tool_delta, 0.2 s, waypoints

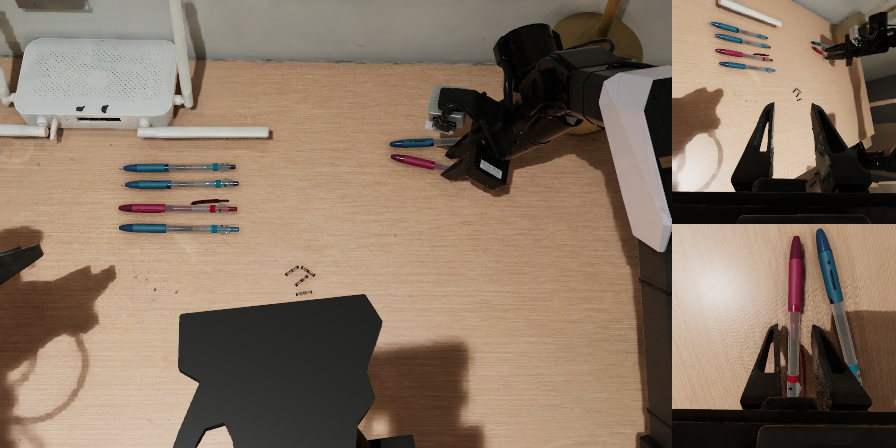R 168 831 498, -49 86 12, 23 0 97, 25. L -264 634 279, 56 47 68, 74 -65 -16, 30. Camera 851, 2 90 44, 100 -3 0

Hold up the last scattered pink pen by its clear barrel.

R495499507500500500496 L500500500500500500501
